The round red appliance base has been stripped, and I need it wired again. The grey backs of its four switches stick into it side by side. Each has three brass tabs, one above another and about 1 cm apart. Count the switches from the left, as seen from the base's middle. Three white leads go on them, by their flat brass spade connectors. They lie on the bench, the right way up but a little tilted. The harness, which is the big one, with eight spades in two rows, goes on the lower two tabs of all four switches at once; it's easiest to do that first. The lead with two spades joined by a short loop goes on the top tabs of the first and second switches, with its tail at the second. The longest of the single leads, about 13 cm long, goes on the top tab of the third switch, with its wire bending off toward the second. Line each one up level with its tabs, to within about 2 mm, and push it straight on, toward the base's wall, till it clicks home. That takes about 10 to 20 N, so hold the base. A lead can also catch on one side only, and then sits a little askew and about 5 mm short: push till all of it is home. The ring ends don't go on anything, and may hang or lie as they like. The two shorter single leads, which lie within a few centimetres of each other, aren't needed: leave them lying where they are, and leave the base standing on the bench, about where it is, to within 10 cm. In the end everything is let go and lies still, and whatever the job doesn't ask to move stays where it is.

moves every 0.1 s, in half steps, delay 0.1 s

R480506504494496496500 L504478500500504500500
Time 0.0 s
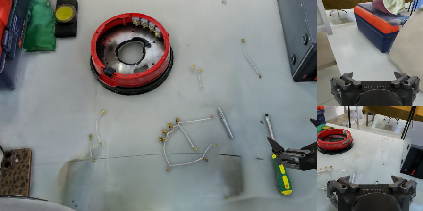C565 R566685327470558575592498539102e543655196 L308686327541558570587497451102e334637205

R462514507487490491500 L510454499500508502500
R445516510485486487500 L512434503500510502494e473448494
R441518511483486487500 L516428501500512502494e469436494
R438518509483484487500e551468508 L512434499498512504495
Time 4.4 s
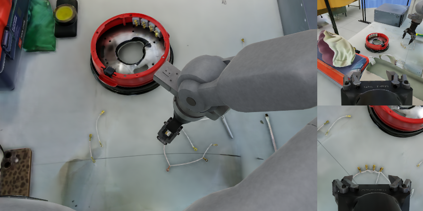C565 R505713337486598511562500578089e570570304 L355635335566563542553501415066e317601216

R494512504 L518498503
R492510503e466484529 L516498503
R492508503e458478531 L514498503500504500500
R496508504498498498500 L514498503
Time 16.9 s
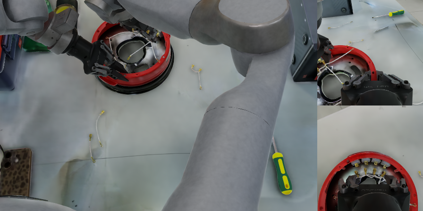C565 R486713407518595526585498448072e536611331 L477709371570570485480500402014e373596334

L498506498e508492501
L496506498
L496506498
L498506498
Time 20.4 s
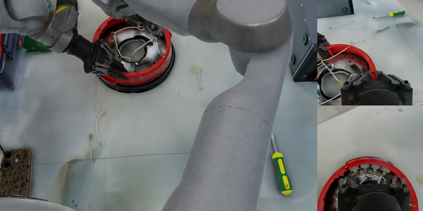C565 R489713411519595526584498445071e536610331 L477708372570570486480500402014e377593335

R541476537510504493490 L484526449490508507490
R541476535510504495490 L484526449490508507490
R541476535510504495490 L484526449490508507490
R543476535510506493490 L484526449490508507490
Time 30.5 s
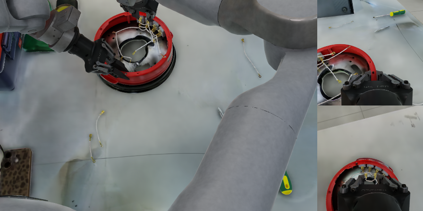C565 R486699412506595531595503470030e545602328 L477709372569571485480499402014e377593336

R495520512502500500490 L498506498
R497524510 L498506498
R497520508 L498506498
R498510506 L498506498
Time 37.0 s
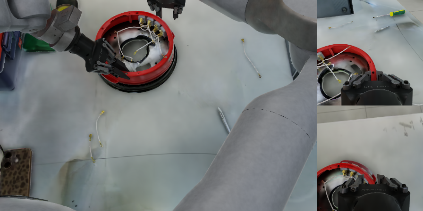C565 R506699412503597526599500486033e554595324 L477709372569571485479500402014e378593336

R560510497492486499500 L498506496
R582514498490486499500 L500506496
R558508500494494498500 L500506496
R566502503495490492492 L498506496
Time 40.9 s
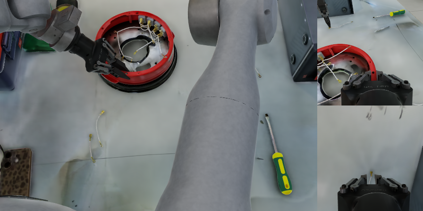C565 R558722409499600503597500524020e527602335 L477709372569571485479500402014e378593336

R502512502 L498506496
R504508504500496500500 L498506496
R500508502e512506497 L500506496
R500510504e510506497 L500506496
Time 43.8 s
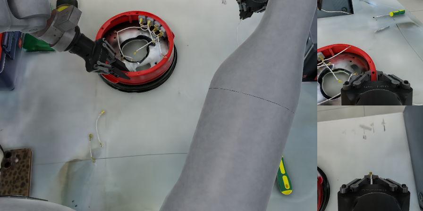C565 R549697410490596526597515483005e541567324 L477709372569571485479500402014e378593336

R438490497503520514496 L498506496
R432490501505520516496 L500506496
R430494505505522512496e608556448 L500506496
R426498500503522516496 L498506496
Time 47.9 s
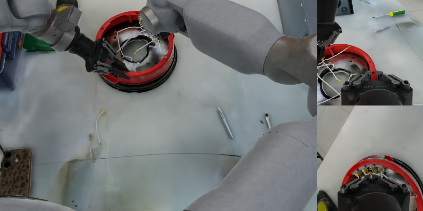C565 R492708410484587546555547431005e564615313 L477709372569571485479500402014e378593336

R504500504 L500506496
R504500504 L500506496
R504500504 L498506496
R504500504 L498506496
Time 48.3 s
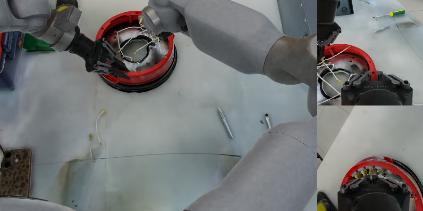C565 R492709410484587546555547431005e564615313 L477709372569571485479500402014e378593336

R506498506500504500496 L498506494
R509498507 L497508492
R513496509 L495510490
R519494511504504498496 L493512488
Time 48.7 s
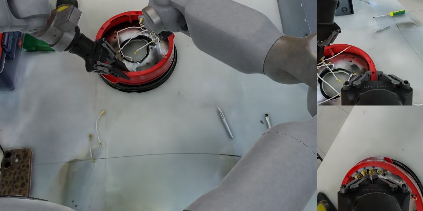C565 R493709411484587546554547430005e564615313 L478709372569570486480500402014e378593336

R523492514504504498496 L491514487496502502490
R525492516504504498496 L489516483496504504490
R525492516504504498496 L489516483496502504490
R527492518504506498496 L489516481496502504490
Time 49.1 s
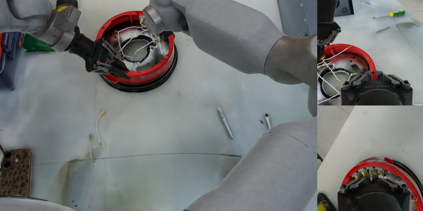C565 R493708411484587547554547430005e565615313 L478709372570570485479500402014e378593336

R530490520504506498496 L486518479496504504490
R532490522504506498496 L486518479496504504490
R534490523506506496496 L484520477494504506490
R536490523506508496496 L484522475494504506490
R532488524506506498496 L484522475494504506490
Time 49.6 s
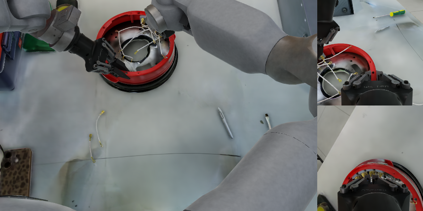C565 R495708411485587547554547430005e565614313 L477709372569570485479500402014e378593336

R530488522504506498496 L484522473494502504490
R530490522504506498496 L484522473494502504490
R530490522506506498496 L484522473494504504490
R530488524506506498496 L484522473494504506490
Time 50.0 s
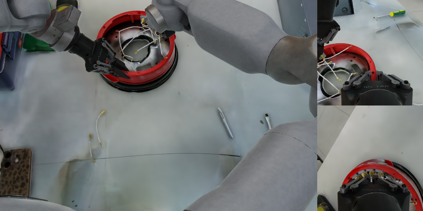C565 R495708411485587547554547430005e565614313 L477709372570570485479500402014e378593336

R530488522506506498496 L484522473494504506490
R530490522504506498496 L484522473494504506490
R530490522504506498496 L484522473494504506490
R530488522506506498496 L484522473494504504490
R530488522506506498496 L484522473494504504490
R530490522506506498496 L484522473494504506490
R528490522504506496496 L484522473494504506490
R528490522504506496496 L484522473494504506490
R521492516504506498496 L491516483496502504490
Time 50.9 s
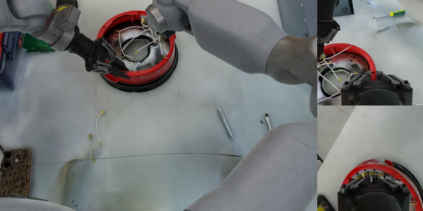C565 R495708411485587547554547430005e565614313 L477709373569570485479500402014e378593336

R513494509504504500496 L495510490498502502490
R506498506502502500496 L498508496
R502500500500500500496 L502504502500500502490
R502498500500500500514 L502504500500500500526
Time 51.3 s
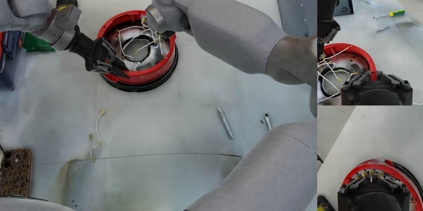C565 R495708412485587547554547430006e565614313 L477709373569571485479500402015e378594336

R502498502500502500509 L500504498500500500526
R502498502500502502507 L500504498500500500522
L502500500500500500507
hold
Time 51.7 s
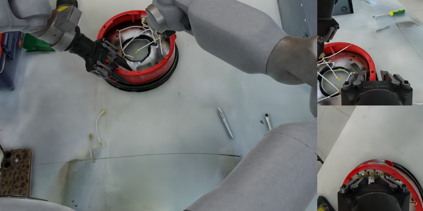C565 R495708412485587547553548430014e565614312 L477709373569571485479500402038e378594336

hold
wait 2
R503482490 L500484500
R504464480 L500470500
R498446478493494488508 L500450502500500500506
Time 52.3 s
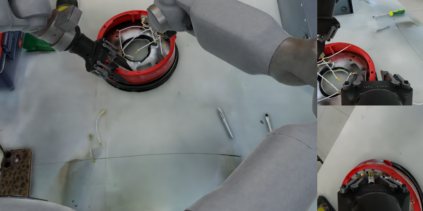C565 R497705410485587547553547429014e566612313 L477707373569571485479499402038e378592335

R488438479486488479508 L502440500500500500506
R477448494488484479515 L502436500502500500511
R478470500491488483511 L502442498500500500508
R488486501491492485507 L502452496500500498505
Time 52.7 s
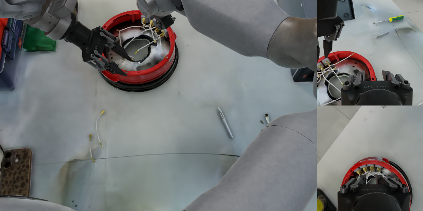C565 R495697406494592538564532430028e563607316 L477696373568571485479500402048e375585334

R488486503491492489500e473506520 L502460498e481486491
R492490505495496492500e485516509 L500476498
R488492503493494488510 L502490498
R484492499487490483510
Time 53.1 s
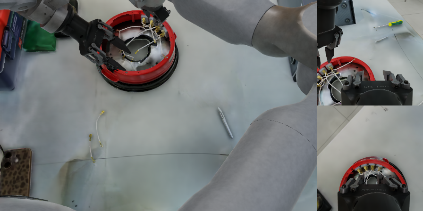C565 R493695406502595530570520432035e556606321 L478691373569571485479500402049e373582333

R481484508489490483508
R491488509495494490500
R494492504495496490511
R494494500493494488510
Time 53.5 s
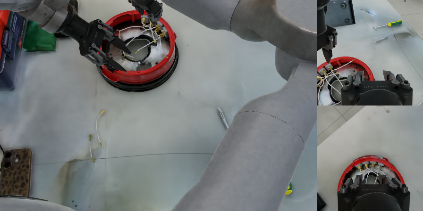C565 R492693407508596526574512434043e550604326 L478691372569571485479500402049e373582333

R484490503493492488507e463500519
R490490503493494488500e463500519
R488492505493494488500
R490494503495496492500
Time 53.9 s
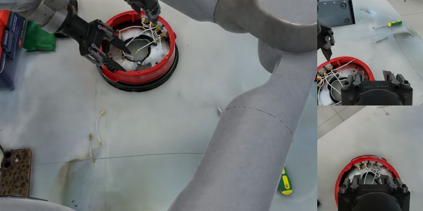C565 R489692407515597521578501438049e544604329 L478691372569571485479500402049e372583333

R494496504 Le492508499
Le492508499
hold
hold
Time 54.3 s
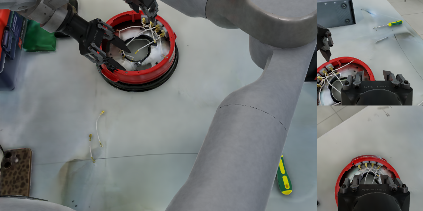C565 R489692407516597520578501438049e542603330 L478691373569571485479500402049e372583333

hold
hold
hold
hold
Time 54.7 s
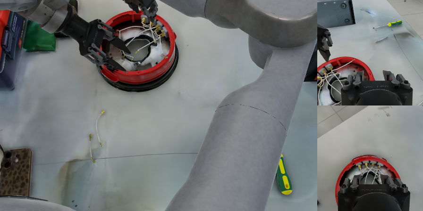C565 R489691407516597521578501438049e542603330 L478691372569571485479500402049e372583333

hold
hold
hold
hold
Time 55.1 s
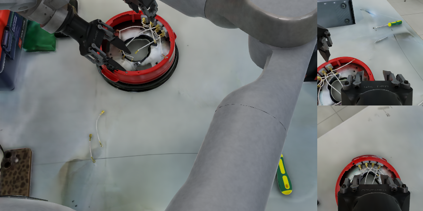C565 R489691407516597521578500438049e542603330 L478691372569571485479500402049e372583333

hold
hold
hold
hold
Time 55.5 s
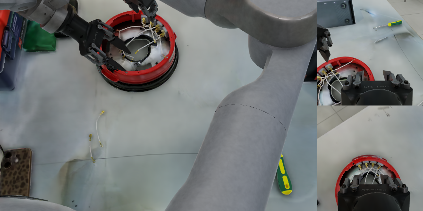C565 R489691407516597521578500438049e542603330 L478691372569571485479500402049e372583333

done
